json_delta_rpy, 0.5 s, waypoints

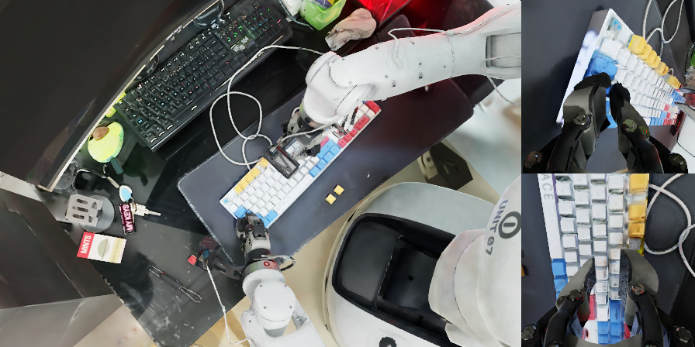R 417 -99 68, 16 40 -90, 93 -35 0, 22. L 444 63 41, 45 -65 -61, 8 -65 75, 0. Camera 379 167 1120, 7 -19 -98, -92 -39 0

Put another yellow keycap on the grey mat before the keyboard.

{"right": {"position": {"x": 39.5, "y": 14.5, "z": -24.0}, "rotation": {"roll": 0.6, "pitch": -0.2, "yaw": -0.3}}, "left": {"position": {"x": -0.3, "y": -0.4, "z": 0.2}, "rotation": {"roll": 0.1, "pitch": 0.3, "yaw": -0.1}}}
